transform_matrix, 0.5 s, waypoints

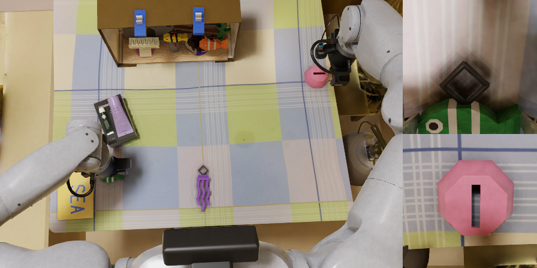R 490 -362 70, 0 0 -100, 100 -4 0, 81. L 228 251 16, -13 0 -99, 2 -100 0, 61. Camera 91 11 1116, 22 -1 -98, -5 -100 0
right matrix: 0.038 0.999 0.003 0.490 0.999 -0.038 -0.001 -0.362 0.000 0.003 -1.000 0.070; gripper: 0.081
left matrix: 0.991 0.016 -0.131 0.228 0.015 -1.000 -0.003 0.251 -0.131 0.001 -0.991 0.016; gripper: 0.061

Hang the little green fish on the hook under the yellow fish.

right matrix: 0.039 0.999 0.005 0.490 0.999 -0.039 -0.003 -0.362 -0.003 0.005 -1.000 0.070; gripper: 0.083
left matrix: 0.991 0.017 -0.130 0.229 0.017 -1.000 -0.004 0.251 -0.130 0.001 -0.992 0.046; gripper: 0.021
